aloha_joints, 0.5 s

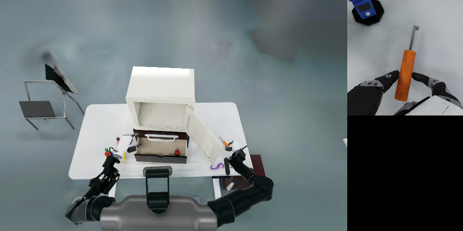R joints 44 -50 13 75 -48 -24 -27, 476 -413 42, 37 36 -86, 71 -71 1, 18, tips 10 117 202, 7 163 210, -5 121 139, -23 127 137, -41 133 146. L joints -4 25 -63 -101 114 15 6, 432 159 176, 47 -72 -50, 82 15 55, 46, tips 4 101 200, 5 174 205, 14 120 137, 31 123 129, 49 129 136. Camera -140 -47 1267, 57 0 -82, 2 -100 1
[-0.078, 0.436, -1.103, -1.755, 1.985, 0.256, 0.108, 0.48, 0.004, 0.101, 0.200, 0.005, 0.174, 0.205, 0.014, 0.120, 0.137, 0.031, 0.123, 0.129, 0.049, 0.129, 0.136, 0.764, -0.880, 0.235, 1.301, -0.844, -0.421, -0.467, 0.19, 0.010, 0.117, 0.202, 0.007, 0.163, 0.210, -0.005, 0.121, 0.139, -0.023, 0.127, 0.137, -0.041, 0.133, 0.146]

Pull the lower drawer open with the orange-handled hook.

[-0.078, 0.436, -1.103, -1.755, 1.985, 0.256, 0.108, 0.47, 0.004, 0.101, 0.200, 0.005, 0.174, 0.205, 0.014, 0.120, 0.137, 0.031, 0.123, 0.129, 0.049, 0.129, 0.136, 0.740, -0.833, 0.234, 1.256, -0.842, -0.453, -0.443, 0.00, 0.010, 0.116, 0.202, 0.007, 0.163, 0.210, -0.005, 0.121, 0.139, -0.023, 0.127, 0.137, -0.041, 0.133, 0.146]
